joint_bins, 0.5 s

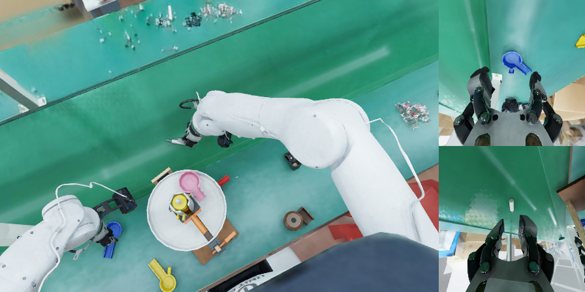R joints 16 -91 -66 -58 -141 15 -19, 555 -36 67, 25 33 -91, -79 61 1, 30. L joints -9 -39 32 -97 23 -26 -56, 384 302 78, 1 7 -100, -98 -21 -2, 78. Camera 216 4 910, 29 -14 -95, -44 -90 0

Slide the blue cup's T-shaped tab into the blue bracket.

115 123 127 146 126 131 129 66 135 121 130 137 132 129 133 167
